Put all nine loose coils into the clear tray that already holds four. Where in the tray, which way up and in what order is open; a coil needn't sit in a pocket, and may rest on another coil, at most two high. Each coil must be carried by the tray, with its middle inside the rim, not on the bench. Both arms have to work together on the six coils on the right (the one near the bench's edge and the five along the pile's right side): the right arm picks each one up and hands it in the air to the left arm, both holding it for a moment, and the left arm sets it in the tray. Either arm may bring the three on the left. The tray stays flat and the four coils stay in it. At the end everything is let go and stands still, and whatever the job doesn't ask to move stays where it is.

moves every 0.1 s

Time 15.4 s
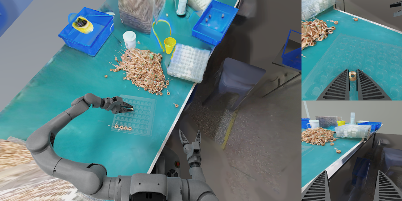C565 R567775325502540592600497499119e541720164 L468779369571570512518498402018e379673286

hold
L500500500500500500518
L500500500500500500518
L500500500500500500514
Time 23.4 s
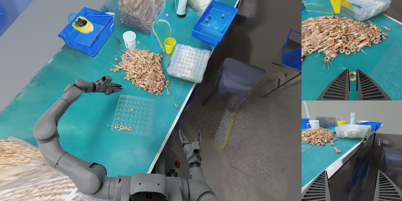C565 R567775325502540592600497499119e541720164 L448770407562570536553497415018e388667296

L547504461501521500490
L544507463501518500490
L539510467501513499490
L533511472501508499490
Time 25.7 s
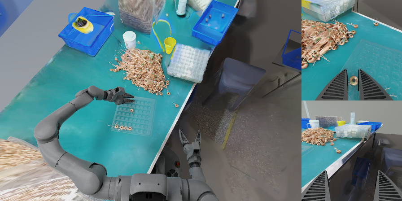C565 R567775325502540592600497499119e541720164 L470777388569569522531498405027e387669296

L481475534501493498500
L472482548502486496500
L468489555503481495500
L466500558503478495500
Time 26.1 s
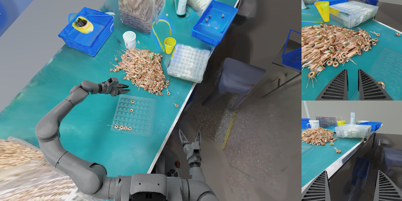C565 R567775325502540592600497499119e541720164 L458768410566564539551500414027e389669298

L468505559503477494500
L472513554503480495500
L476516549503484496500
L485518538501490497500
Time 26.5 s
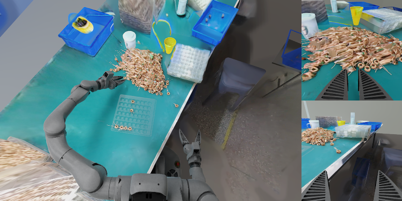C565 R567775325502540592600497499119e541720164 L446771432557558558572499431027e393675304

L492520530500494498500
L500517518
L504514509
L504507504
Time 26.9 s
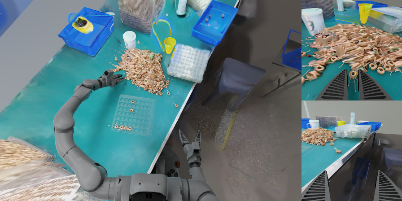C565 R567775325502540592600497499119e541720164 L444777439555558561575499434027e399681310

L504502501
L504499500
L503498500
L503498500
L504498500
L503499500
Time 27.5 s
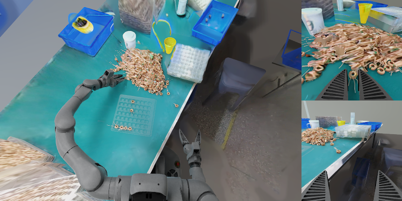C565 R567775325502540592600497499119e541720164 L445777439555557561575498434027e400681310

hold
hold
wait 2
L501501501
L501503502
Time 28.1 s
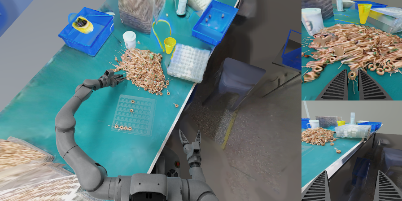C565 R567775325502540592600497499119e541720164 L445778439556557560574498433027e400681310

L500504503
L500503502
L500503502
L501503502
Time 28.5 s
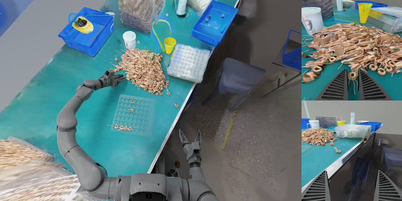C565 R567775325502540592600497499119e541720164 L446779440556557560574498433027e401683311

L501504502
L500503502
L500503502
L500503502
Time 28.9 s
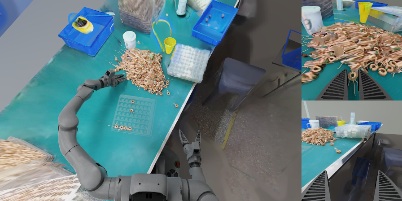C565 R567775325502540592600497499119e541720164 L446780441556557560574498433027e402684312

L501504502
L501505502
L501505502
L500504501
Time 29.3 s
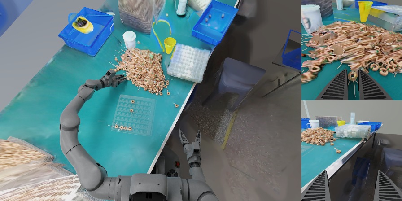C565 R567775325502540592600497499119e541720164 L447782441556557560574498433027e404685313

L500502501
hold
hold
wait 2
R507495503500500500492 L499500500500500500492
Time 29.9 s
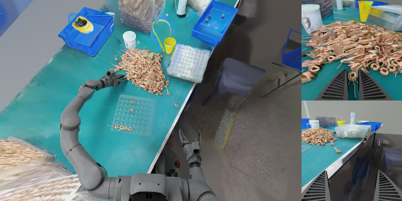C565 R568775325502540592600497499117e541721165 L447782442556557560574498433025e404685313

R514491505500500500492 L499500500500500500492
R517487510498496500484 L499500500500500500485
R516487513497493499484 L500500500500500500487
R512485516496490498484 L500500500500500500488
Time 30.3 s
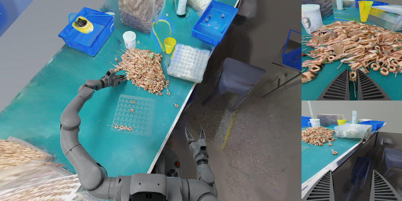C565 R575771328497544590600496505093e548731170 L447782442556557560574498433018e404685313

R511486516496489499484e547548534 L500500500500500500492
R506486519495486499484e564548547 L500500500500500500492
R503489521493484498484 L500500500500500500492
R500491523493483497484 L500498499
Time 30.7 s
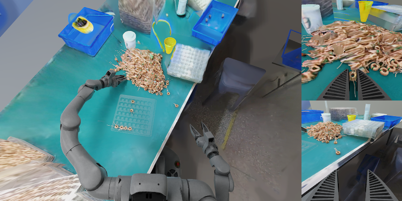C565 R578768333480552583597497525067e573747187 L447782442556557560574498433018e404685313

R499491524493482496484 L500495498
R498493523492482496484e577489560 L500491497
R497494523492482496484e571475555 L499490496
R493497524492482496486 L501487488500501501490
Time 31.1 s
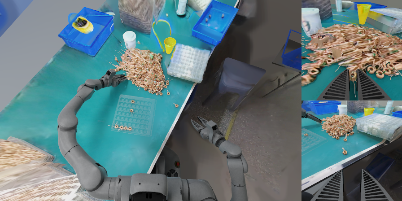C565 R576766342463562569588498548040e601745209 L449778440557556560574497433018e401682311

R490499525492482496493 L504483481500503501490
R482502530494486497500 L508481473500506501490
R477503537496490498500 L511482467500508501490
R473504542499495498500e517480549 L515485459500511501490
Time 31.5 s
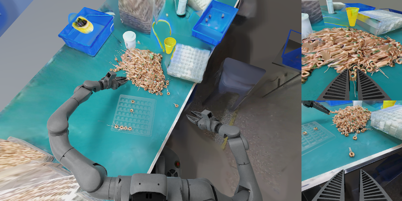C565 R568770353453569555578503563036e614736229 L454771428562557554567498426018e394676304

R472503546e511484546 L518487454500513501490
R471507542 L520490451500515500490
R472506540 L521493450500516500490
R477505534 L523498448501517500490
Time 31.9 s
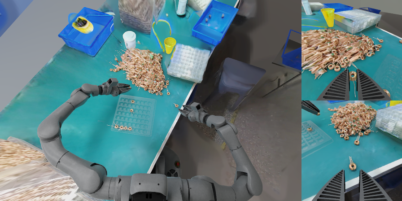C565 R556777366453570554577502564036e616733244 L463769407572557539549498413018e387673297

R482504529 L525501446501518500490
R488503520 L523505449500516500490
R493501514 L521507453500513500490
R498500508 L518511460500509500490
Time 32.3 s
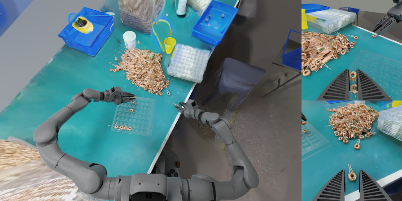C565 R551780373453569555577501564036e615735250 L473771387579557524530498405018e384674293

R500499504 L516512466500506500490
R501499503 L511514476
R501499502 L508515482
R501500502 L504514489
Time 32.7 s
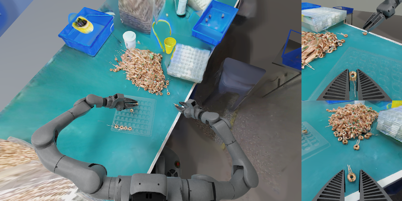C565 R551780373453569556577501564036e615735250 L477776378580557521527498404018e382675291

L501512495
L499508499
L498505499
L498503500
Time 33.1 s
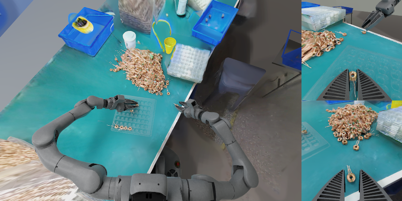C565 R552780374454569556577500564036e615735250 L477778377580556520526497404018e382676291

L498502500e502497502
L499502500
L500498504
hold
